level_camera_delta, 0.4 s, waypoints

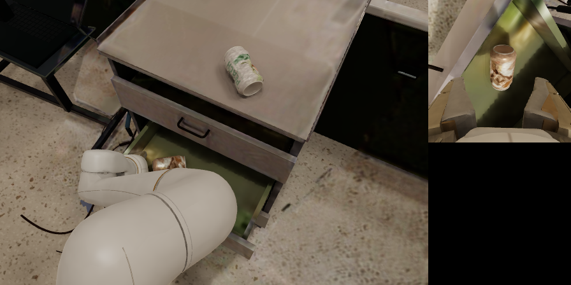R -207 855 397, 16 88 45, -19 -42 89, 87. Camera 1330, 0 86 50, 100 0 0

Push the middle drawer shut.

R456492442511497493501
